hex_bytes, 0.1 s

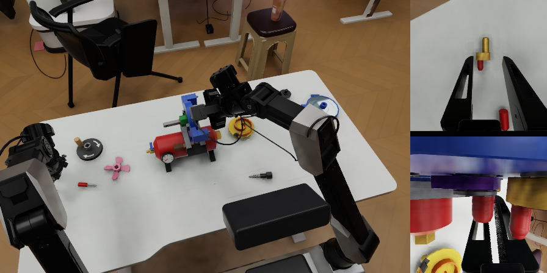R -17 655 543, -63 68 36, -24 -62 75, 7. L -481 750 351, -50 86 8, 18 2 98, 28. Camera 805, 0 82 57, 100 0 0

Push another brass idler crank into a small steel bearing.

7FA8017FF800800800B9E800800800800800800B4F
